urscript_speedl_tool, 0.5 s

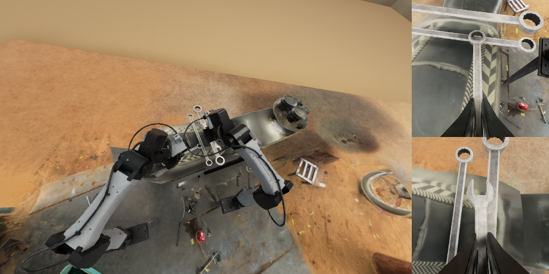R 89 580 338, -27 80 53, 89 0 45, 13. L -34 593 215, 61 71 35, 51 -1 -86, 10. Camera 643, 12 88 46, 99 -13 0

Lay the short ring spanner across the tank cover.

speedl(in_tool([0.000, 0.014, 0.000, 0.00, 0.00, -0.01]), a=5) # right
rq_move(255) # right
speedl(in_tool([0.000, -0.004, 0.004, 0.06, 0.00, -0.08]), a=5) # left
rq_move(255) # left
